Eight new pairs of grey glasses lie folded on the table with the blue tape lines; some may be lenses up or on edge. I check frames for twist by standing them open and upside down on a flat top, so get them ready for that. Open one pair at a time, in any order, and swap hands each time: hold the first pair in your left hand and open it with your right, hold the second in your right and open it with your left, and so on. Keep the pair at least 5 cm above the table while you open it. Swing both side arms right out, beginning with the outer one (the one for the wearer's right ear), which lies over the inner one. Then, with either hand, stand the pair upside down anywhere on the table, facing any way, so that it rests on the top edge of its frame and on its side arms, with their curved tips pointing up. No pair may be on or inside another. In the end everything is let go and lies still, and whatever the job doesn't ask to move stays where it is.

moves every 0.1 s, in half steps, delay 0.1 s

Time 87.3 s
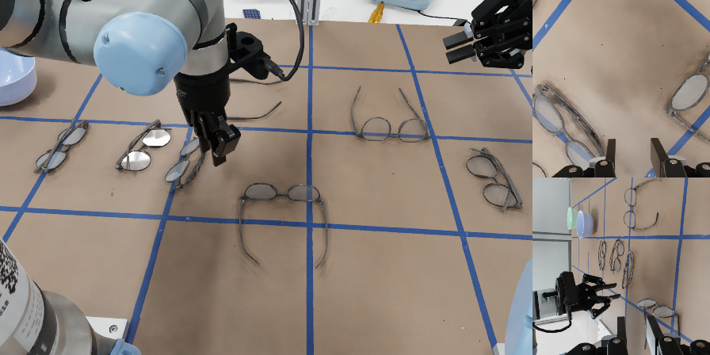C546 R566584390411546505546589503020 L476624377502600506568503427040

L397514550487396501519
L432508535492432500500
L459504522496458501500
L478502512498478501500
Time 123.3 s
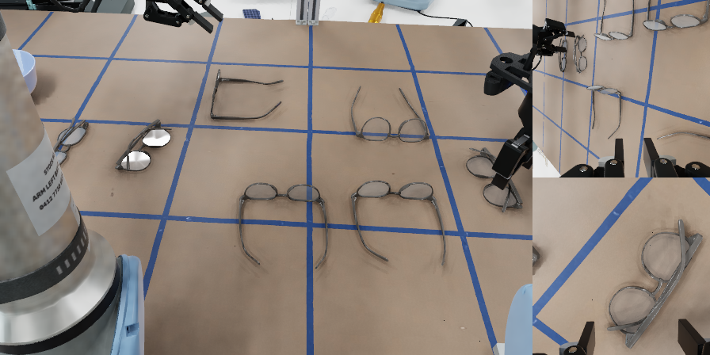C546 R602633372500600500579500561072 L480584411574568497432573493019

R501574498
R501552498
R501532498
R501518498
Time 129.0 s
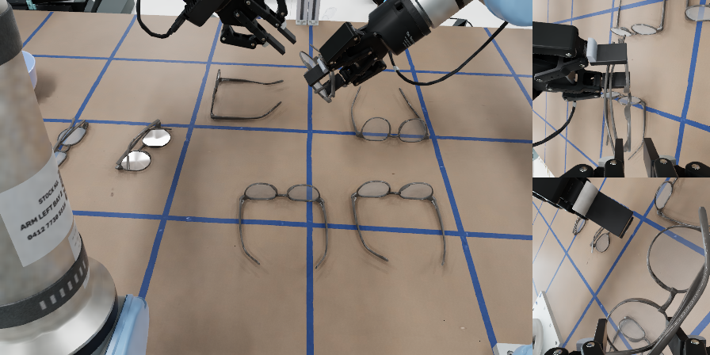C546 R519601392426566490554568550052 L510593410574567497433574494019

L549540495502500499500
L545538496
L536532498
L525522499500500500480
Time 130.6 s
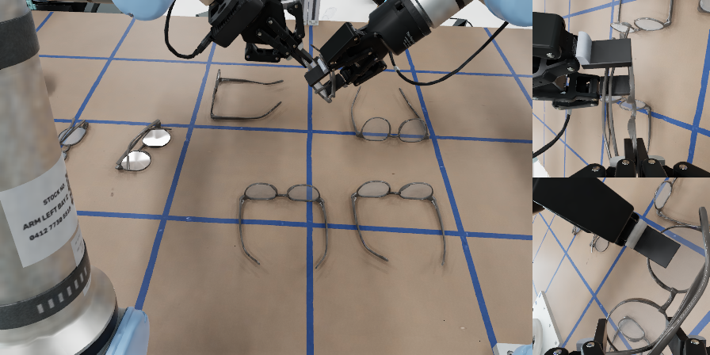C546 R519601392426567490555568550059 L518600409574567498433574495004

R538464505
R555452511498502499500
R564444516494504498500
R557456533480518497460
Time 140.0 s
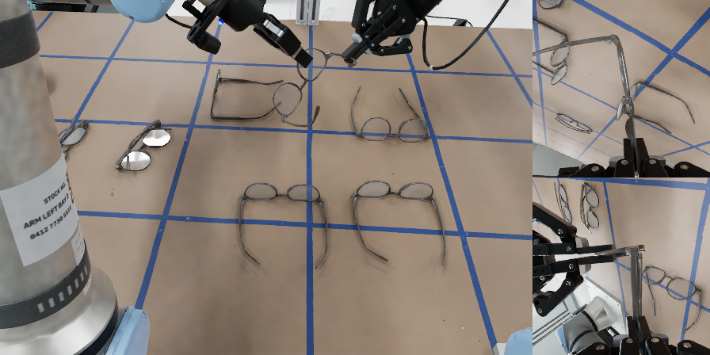C546 R531592398429555457566573484004 L518600409574567499472533590005

R510492507499498502517
R519486514500500500517
R533474522500500500511
R546464529
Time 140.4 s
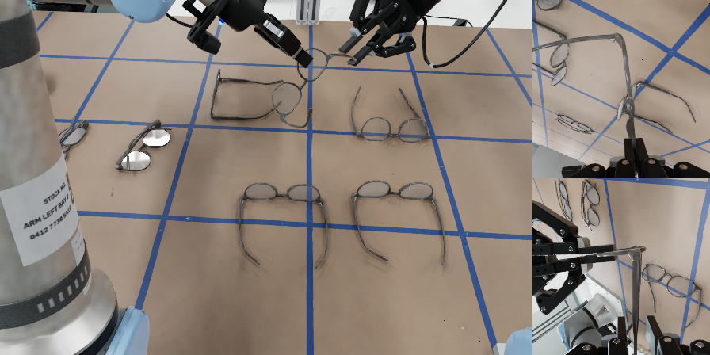C546 R532591399429554455566573484020 L518600409574567498473532591004

R548464530
R548464530
R536474520
R523482515
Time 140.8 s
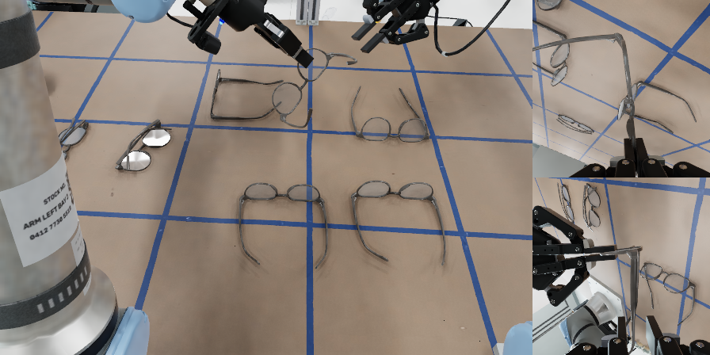C546 R537587402429555455566573484020 L518600409574567498473532591004

R514490508
R509494505
R505498504
R504498501
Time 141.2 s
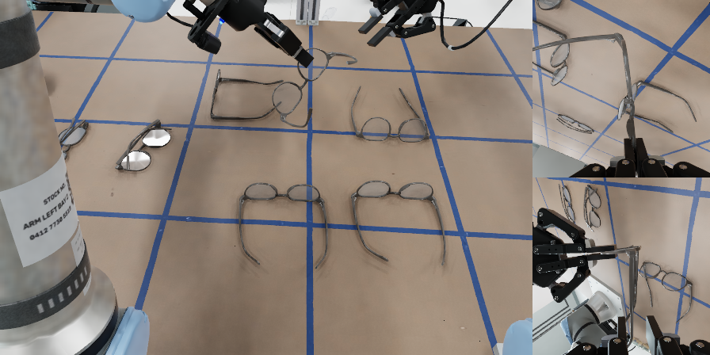C546 R539586403429555455566573484020 L518600409574567498473532591004

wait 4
R517498492510504501500 L486506490504502507496
R530498483519508499500 L471512477509504513496
R557496466538518496500 L437524451519512530496
R581494450555524495500 L406536428527520545496
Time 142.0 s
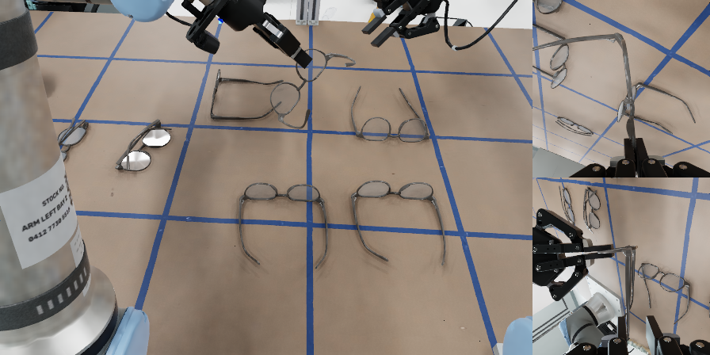C546 R541586403428556458566574486020 L517600408573569499473530592004

R598494438568530494500 L370548401537528562496
R609494431576534494500 L342558383542536574496
R596494438568530496500 L323564367543542585496
R579496447555526497500 L313568360541546590496
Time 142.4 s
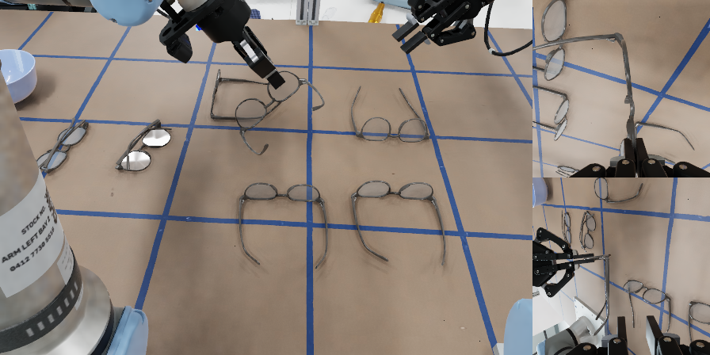C546 R552585396426565482567575497020 L503605397555583503478511597004

R552498465538516498500 L318574364537546589496
R531500480523510500500 L325580370532546586496
R515500490513506499500 L354592392523540573496
R505500495506502500500 L381602413517532559496
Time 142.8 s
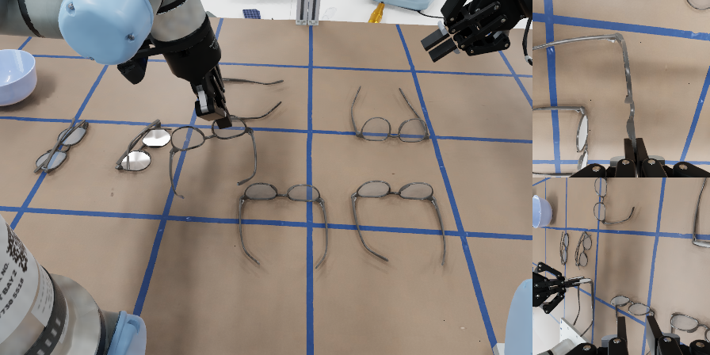C546 R560585391426567501567574505020 L482614381522597511497490599004

R503500497 L419604440511522541496
L450604463506514524496
L473592478503508513496
L487578488500504506496
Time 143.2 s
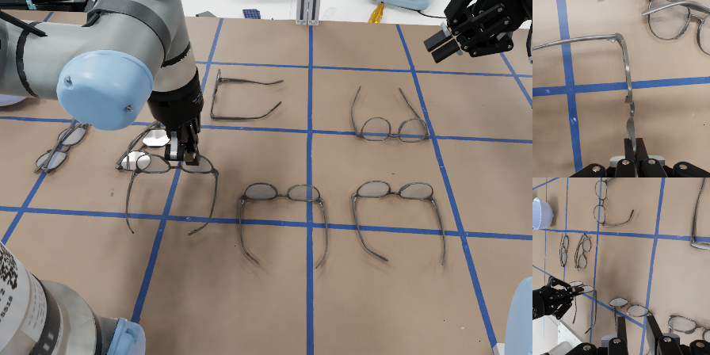C546 R561585391426567503567574506020 L470626373505599515510485598004

L494554492
L497536495
L499522496499500502518
L499512498499500502518
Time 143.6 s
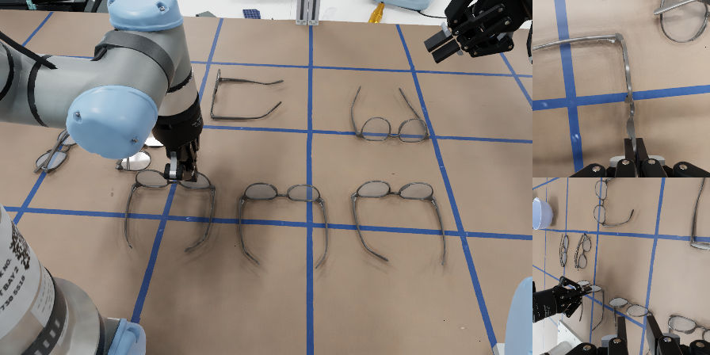C546 R561585391426567503567573507020 L469633372503599515511485598004

L499508498500500500518
L499506498500500500518
L499504498500500500512
L501504498
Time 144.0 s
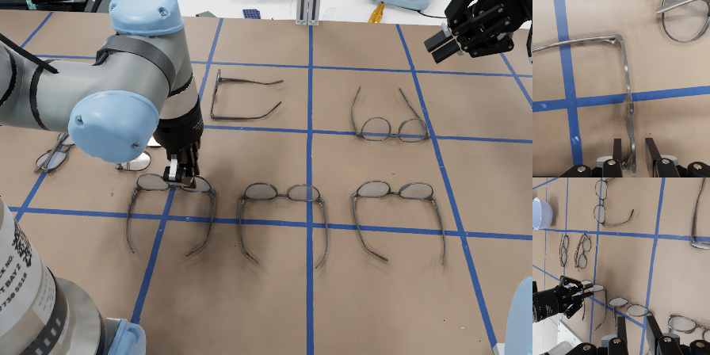C546 R561585391426567503567573507020 L469634372503599515511484598022

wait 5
L499486496
L498470493
L497442489
L497416489
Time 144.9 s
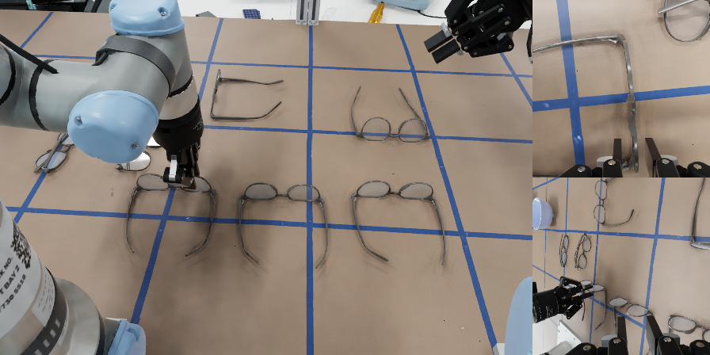C546 R561585391426567503568573507020 L469633372503599515511485598022

L489414501499482498500
L481418515497466495500
L469446543494434492500
L457470565491408489500
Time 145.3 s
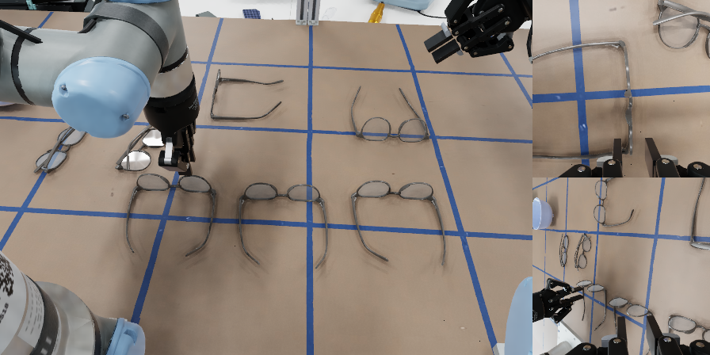C546 R561585391426567503568573507020 L468624371502599514505485599022

L445490591487380486540
L436506609485358485540
L428514623485340485540
L423518632485328487540
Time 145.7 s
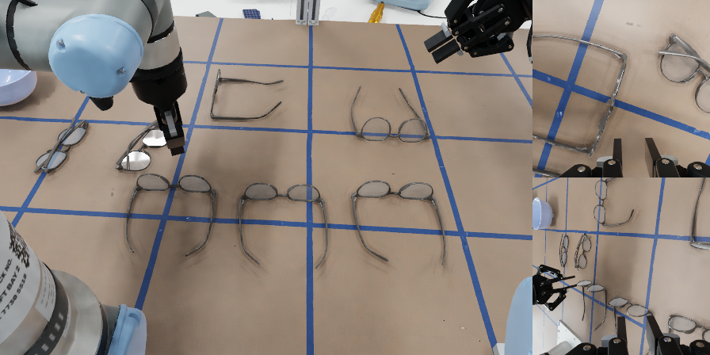C546 R561585391426567503568573507020 L462622381502599511460491591027

L423520632484326489539
L423520632486328492524
L429520619487344496510
L434518608488358497510
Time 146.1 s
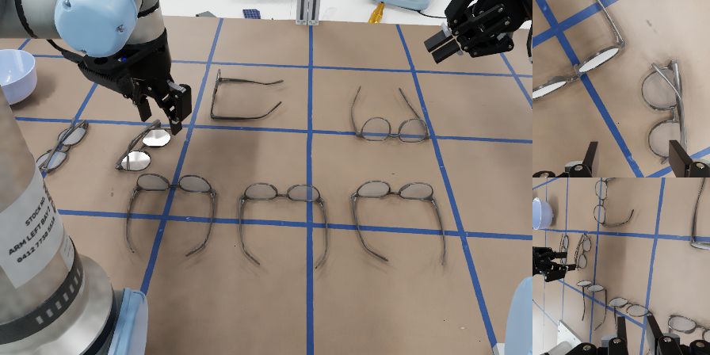C546 R561585391426567503568573507020 L454624397501600505410499543065

L449514585490388499500
L461510566492416500500
L474506542496446501500
L482502526498468499500
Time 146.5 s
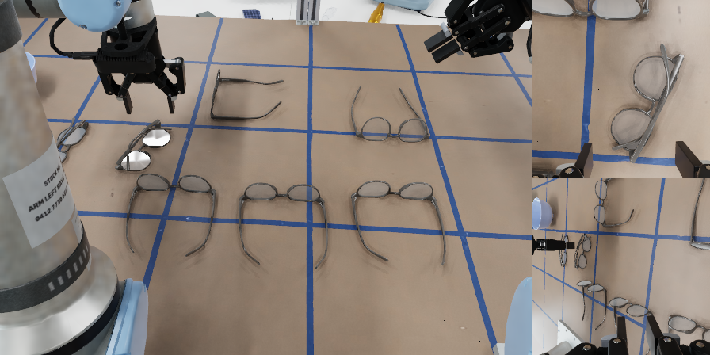C546 R561585391426567503567573507020 L447626408500600501400500494072

L490500514498482499500
L494500507500492500500
L497498503
hold
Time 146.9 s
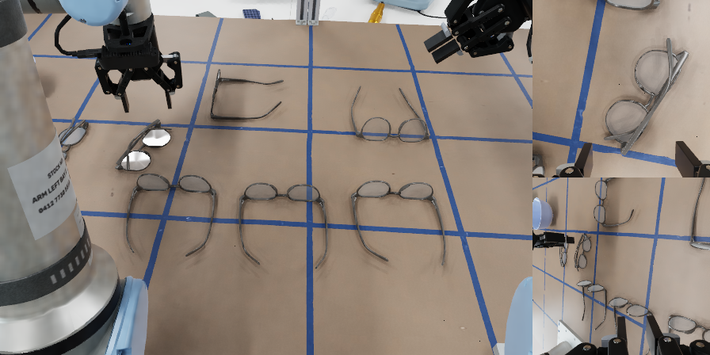C546 R561585391426567503567574507020 L446627410500600500401500484072

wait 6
L500508500
L503518497
L506540493
L510564488
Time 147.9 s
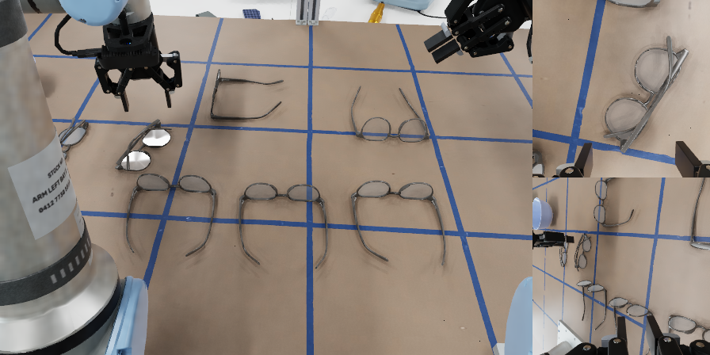C546 R561585391426567503567574507020 L446627410500600501401500483072

L510582488
L509592490
L507586491
L504576493
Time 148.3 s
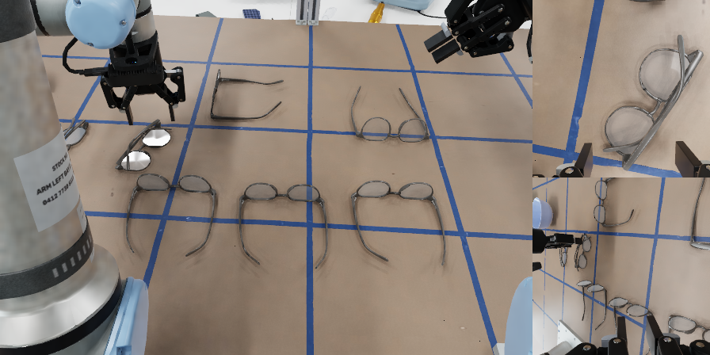C546 R561585391426567503567574507020 L446635410500600501401500483072

L504554495
L504536495
L503522497
L503512497
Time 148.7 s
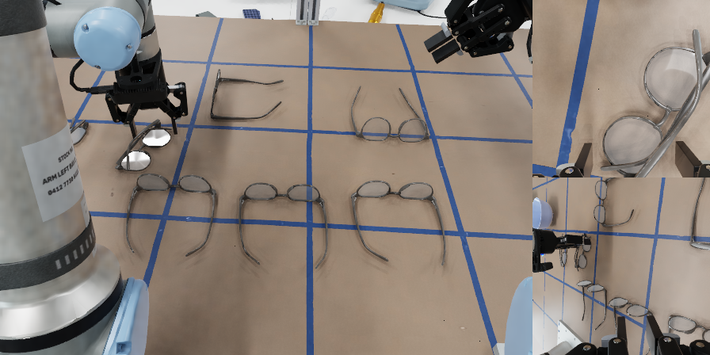C546 R561585391426567503567574507020 L447642409500600501401500483072

L503508497
L503506497
L503506497
L501504496
L501504496
L501504496
L501502496
hold
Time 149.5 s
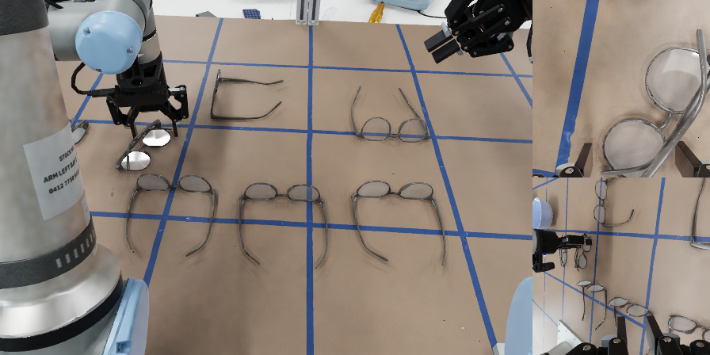C546 R561585391426567503567574507020 L447643409500600500401500483072

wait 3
L501502498500502500500
L500502500500502500460
L500502500500502500460
L500500500500500500460
hold
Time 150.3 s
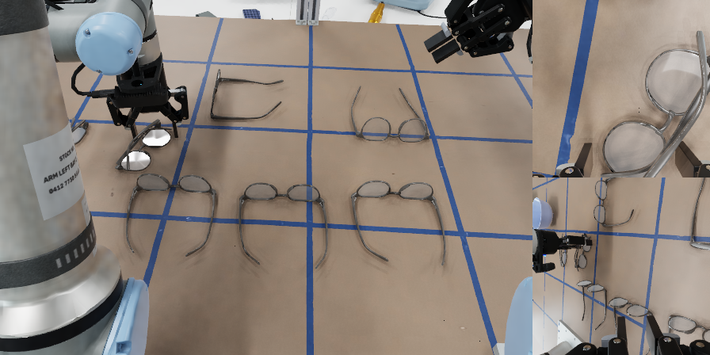C546 R561585391426567503567574507020 L447644409500600500401500484067

L500496500500500500460
L500490500500500500460
L502454501500500500460
L504420501500500500460
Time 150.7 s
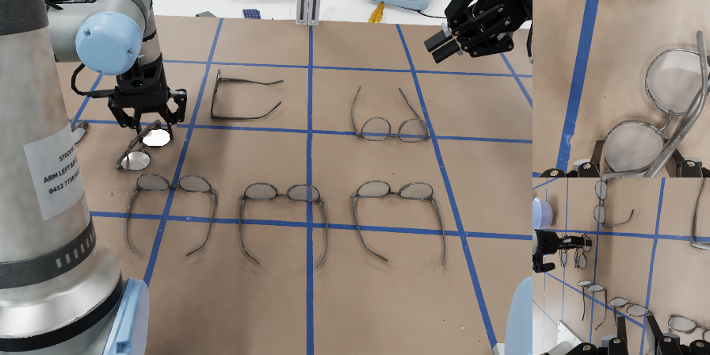C546 R561585391426567503567574507020 L447643409500600500401500484053

L528382504501496490490
L555356503503492482490
L603360504503484466490
L644372505503476453490
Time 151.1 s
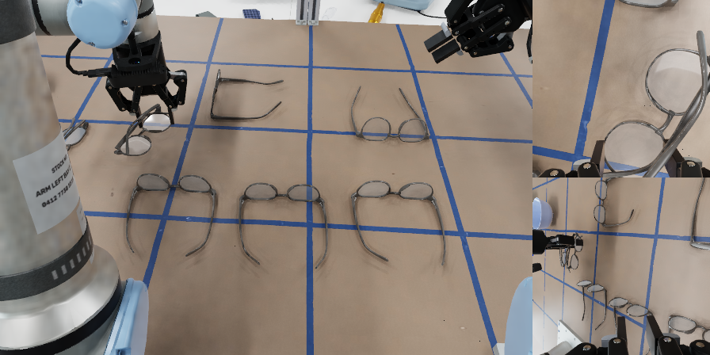C546 R561585391426567503567574507020 L450632409503600500402503483053

R489502501 L688388505503470438490
R481504501 L721400506502466428490
R447512504 L743406506497464420490
R418522504 L758408506495462415490
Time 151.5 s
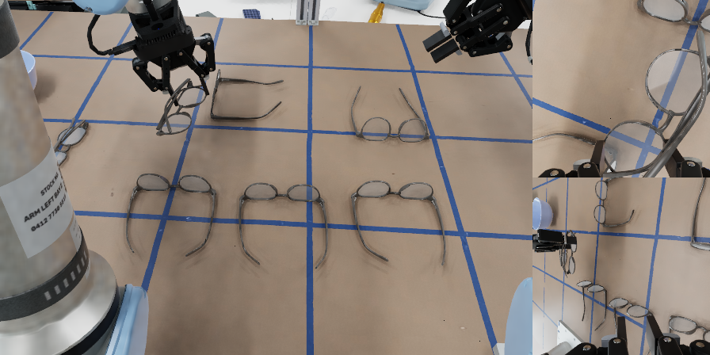C546 R560585391426568503568573507020 L471618409526596503408526472053

R384530505 L754412507492464417490
R363536507 L746416505490468418490
R359536506 L712428501489474428490
R363536505 L683440500488478439490
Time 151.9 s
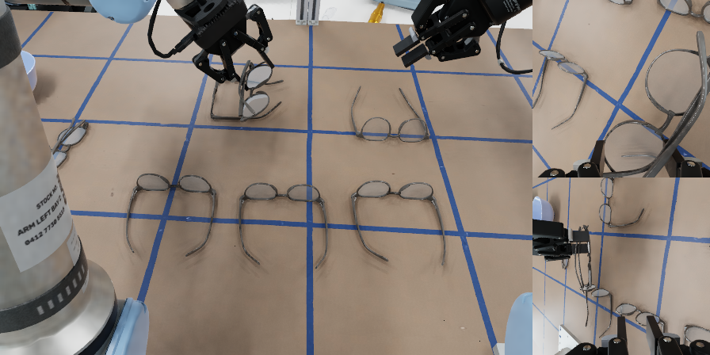C546 R548588392426568503568573507020 L501608411557582508427554458053

R396528502 L629456499490486456490
R425520500 L587470500494490469490
R455512498 L550484500495494482490
R476508497 L527492499498498491490
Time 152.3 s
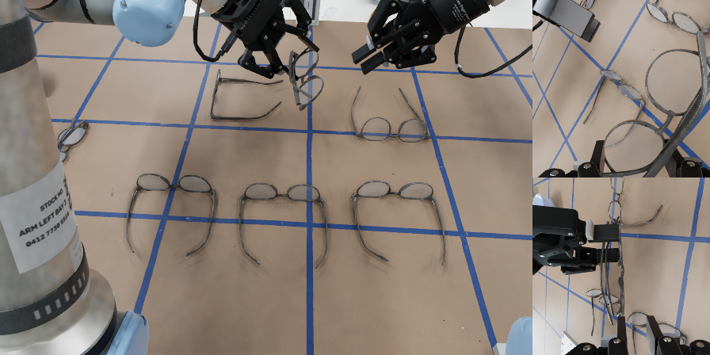C546 R534591393426568503568573507020 L519602411572569510443566451053

R488504499 L513496499
R494502498 L506498500
hold
hold
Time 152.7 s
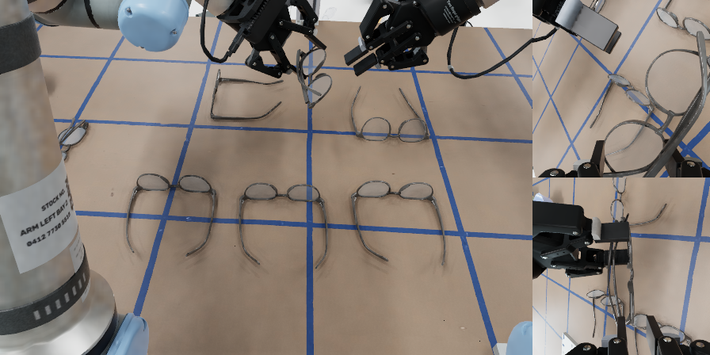C546 R532592392426568503568573507020 L521601411574567510445567450053

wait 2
R492508500
R485514502500502500500
R472528505
R460538508498504499500
R454544508
R450548507
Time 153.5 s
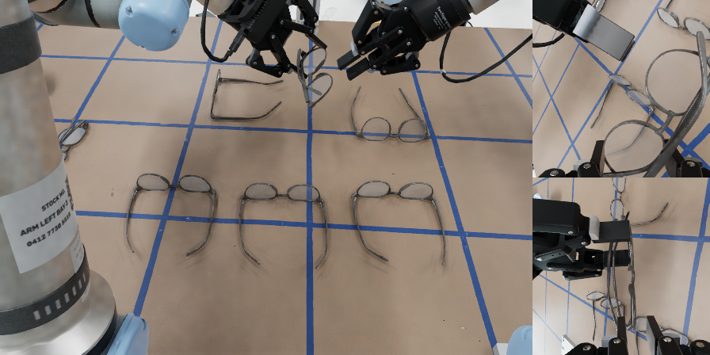C546 R529594393426568503568573506020 L521601411574567510445568450053

R457542505
R464536502
R475524501500500500480
R483516501500500500480
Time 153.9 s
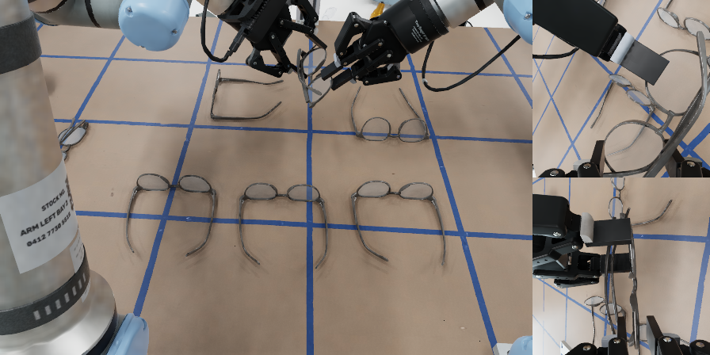C546 R524599394426568503568573505020 L521601411574567510445567450053

R491508502500500500480
R496504501
R498502499500500500489
hold
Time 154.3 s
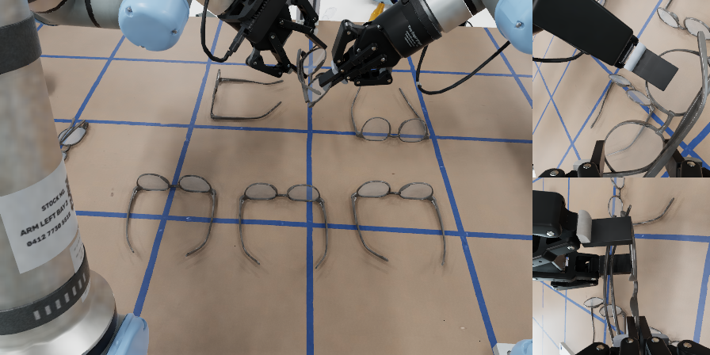C546 R522601394426568503568574505004 L521601411574567510445567450053

hold
L500500500500500500517
L500500500500500500517
L496498499500500500517
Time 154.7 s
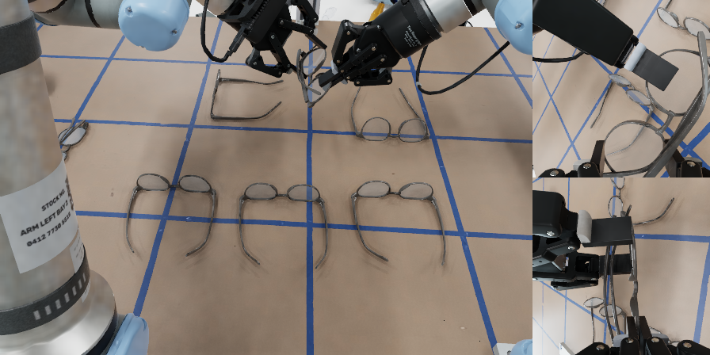C546 R522601394426568503568574505004 L521601411574567510445567450053

L494494498500500500517
L478480496500500500517
L460464495
L446452491502502499500
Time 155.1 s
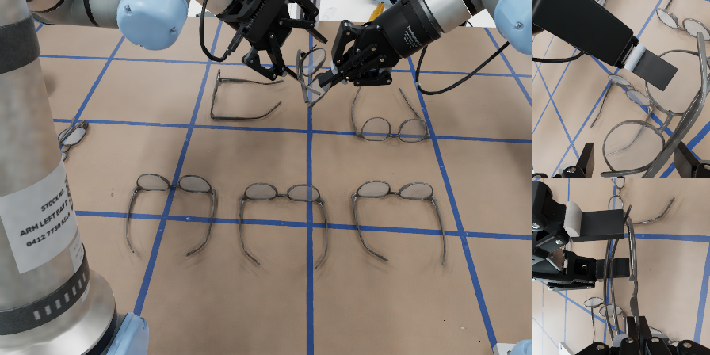C546 R522601394426568503568574505004 L520600410574567510445567450070

L435444486506504500500
L444456470520520502460
L452472455536534504460
L465490440553550504460
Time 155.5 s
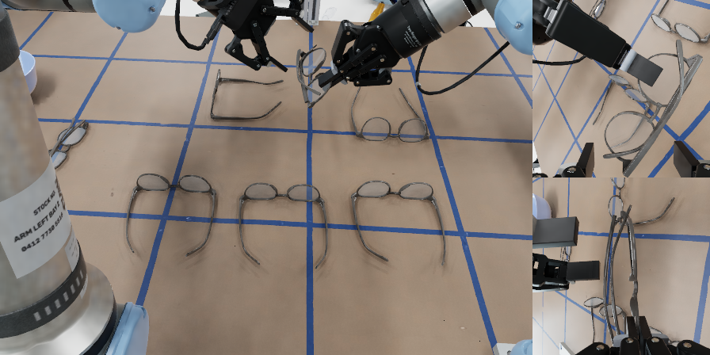C546 R522601394426568503568574505004 L514595409574567509444569454070

L474504428567560506490
L484508433563558505461
L488510439559552506476
L493508459542536506490
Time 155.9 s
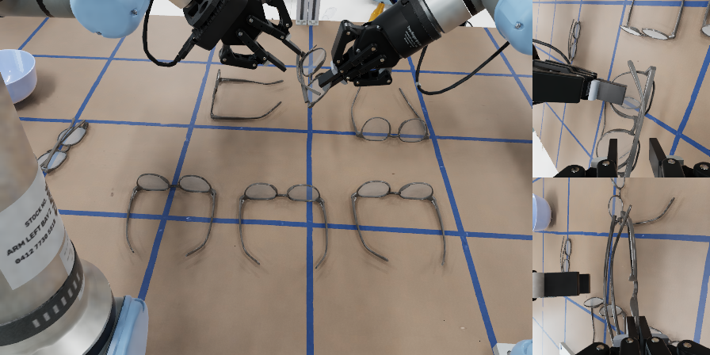C546 R522601394426568503568574505004 L510594401575566509436575484029

L495504474526524503490
L496502486514512502500
L498500493508506502500
L497500497
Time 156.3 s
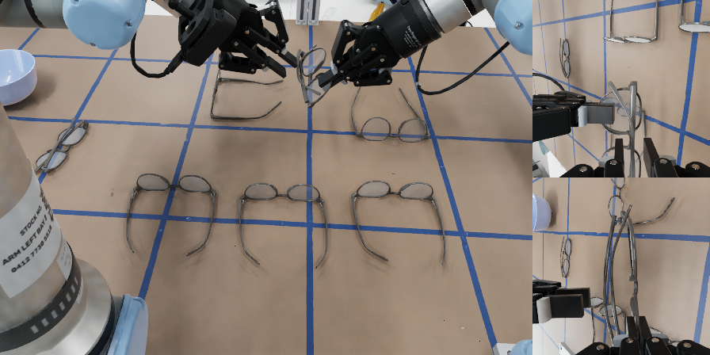C546 R522601394426568503568574505004 L510595397575566508434575503020

hold
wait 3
L510508503
L519516505502502499500
L527524506
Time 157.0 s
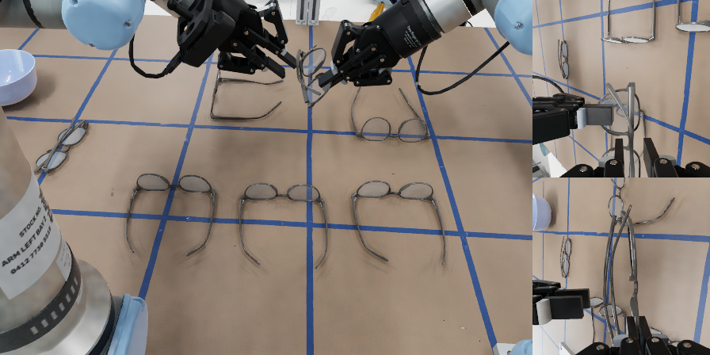C546 R522601394426568503568574505004 L510595397574566509433574504020

L534530505
L528524504500502500480
L522518502500502500480
L515512500500502500480
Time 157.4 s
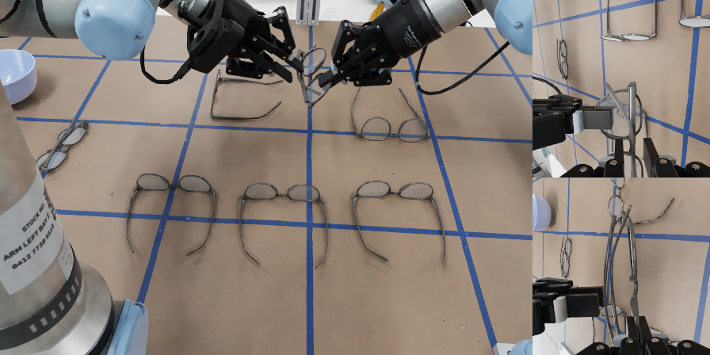C546 R522601394426568503568574505004 L513598397575566509434575505020

L508506502
R500500500504496499497 L498496499496504501491
R500500500510492501497 L492488500491506502500
R500500500521482500497 L478470498480514505500
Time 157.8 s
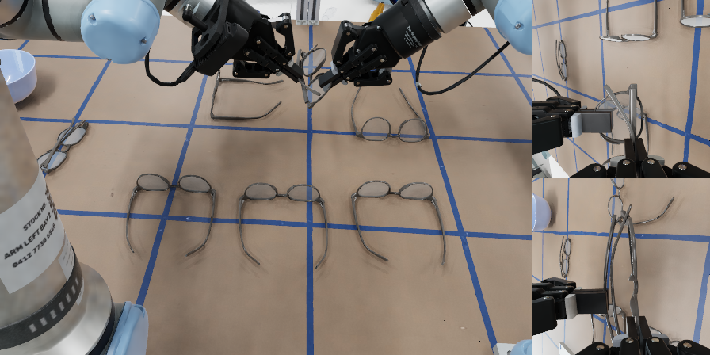C546 R522601394426568503568573505004 L514599397575566508433574506003

R499500502532474498497 L464454494471520506500
R499498502542462499497 L452438493460526508497
R499498502551454498497 L443424488452532509497
R500498500555450497497 L438418485446536508497
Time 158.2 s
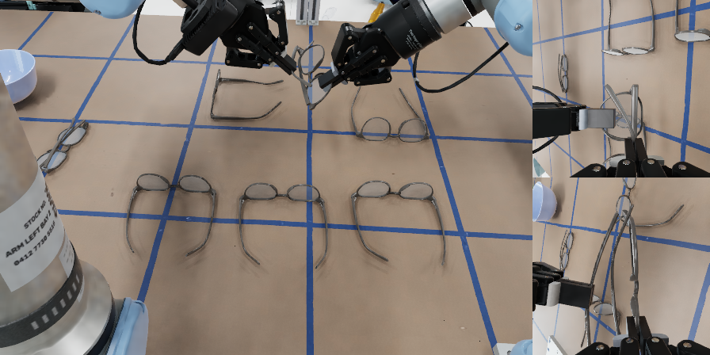C546 R522601394426568504567572521004 L510595397573568495432573503003

R500498500559446498497 L436414482442538508497
R499498502557448497497 L441420481444536507497
R499498502554450499497 L445426480446534506497
R499498502544460498497 L457440484455528504497
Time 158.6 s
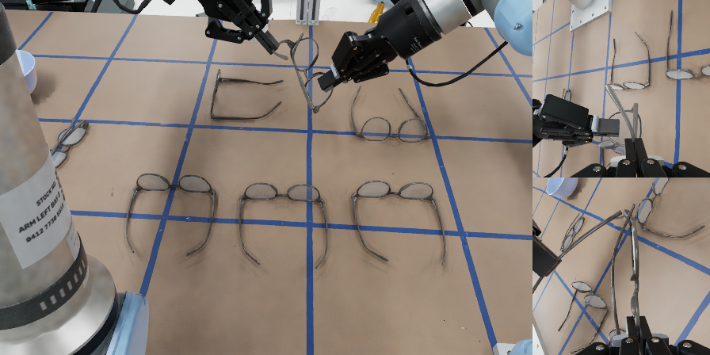C546 R522601393426568504560562550004 L503585395567567469429570497003

R499498502535468500497 L468454487464522502497
R499498502523478498497 L479470492475514501497
R499498502515488500497 L489482495485508500497
R499498502508494500497 L494490498492504500517
